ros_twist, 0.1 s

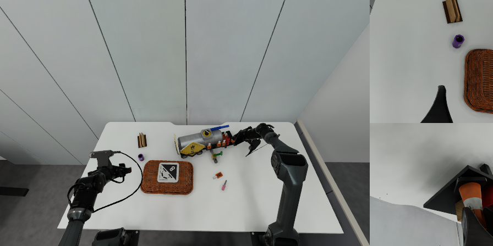R 523 -257 97, 39 39 -84, -70 71 0, 14. L 257 342 255, 60 7 -79, 12 -99 0, 60. Camera -60 24 955, 63 2 -77, 1 -100 -2

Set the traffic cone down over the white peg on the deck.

right_twist: {linear: {x: 0.000, y: 0.000, z: 0.000}, angular: {x: 0.00, y: 0.00, z: 0.00}}
right_gripper: {position: 0.000}
left_twist: {linear: {x: 0.000, y: 0.000, z: 0.000}, angular: {x: 0.00, y: 0.00, z: 0.00}}
left_gripper: {position: 0.060}
